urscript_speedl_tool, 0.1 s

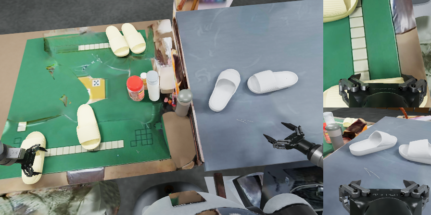R 486 838 268, -41 58 70, 86 -1 51, 102. L -574 1009 147, 22 98 0, -1 0 -100, 102. Camera 1026, 0 92 40, 100 0 0

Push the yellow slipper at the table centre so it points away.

speedl(in_tool([0.000, 0.000, 0.000, 0.00, 0.00, 0.00]), a=5) # right
rq_move(0) # right
speedl(in_tool([0.085, -0.027, -0.059, 0.06, 0.00, -0.04]), a=5) # left
rq_move(0) # left
